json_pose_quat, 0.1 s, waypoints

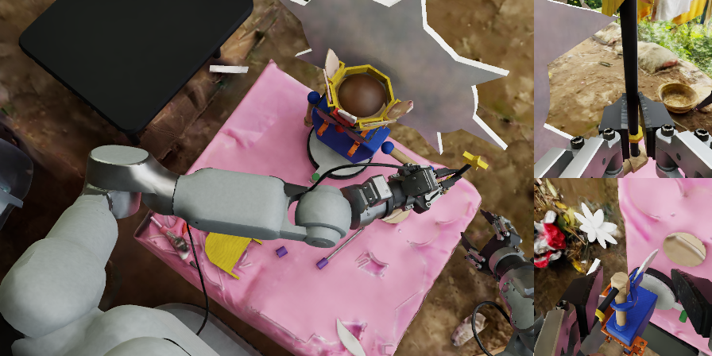R 565 -188 198, 44 50 -74, -85 -4 -53, 58. L 597 -100 263, 81 -47 -34, -50 -87 0, 9. Camera 158 -1 1275, 20 16 -97, 64 -77 0
{"right": {"position": [0.565, -0.188, 0.198], "rotation": [0.359, -0.720, 0.593, -0.011], "gripper": 0.058}, "left": {"position": [0.597, -0.100, 0.263], "rotation": [0.148, 0.792, -0.211, 0.554], "gripper": 0.009}}

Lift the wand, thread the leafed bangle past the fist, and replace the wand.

{"right": {"position": [0.565, -0.187, 0.198], "rotation": [0.359, -0.721, 0.593, -0.011], "gripper": 0.059}, "left": {"position": [0.598, -0.100, 0.260], "rotation": [0.148, 0.792, -0.210, 0.554], "gripper": 0.000}}
